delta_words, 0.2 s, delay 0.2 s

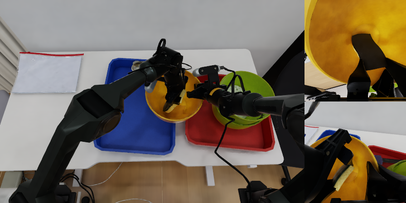R 178 655 396, -23 70 68, 96 7 25, 8. L 103 665 362, 26 97 0, 37 -10 92, 55. Camera 849, 0 89 45, 100 0 0

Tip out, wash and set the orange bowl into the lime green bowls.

R up 4 away 3 tipaway 1 close 8 L left 25 up 70 near 46 tipnear 10 ccw 3 tipright 6 close 37
